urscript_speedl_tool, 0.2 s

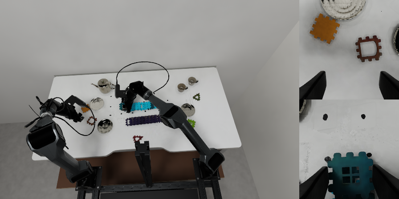R -186 980 551, -48 88 -3, -10 -2 99, 52. L -436 920 458, 16 95 25, 83 1 -56, 67. Camera 1024, -2 86 52, 100 2 0

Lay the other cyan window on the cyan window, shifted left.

speedl(in_tool([-0.026, -0.007, 0.032, 0.01, 0.00, 0.00]), a=5) # right
rq_move(151) # right
speedl(in_tool([0.000, 0.000, 0.000, 0.00, 0.00, 0.00]), a=5) # left
rq_move(84) # left
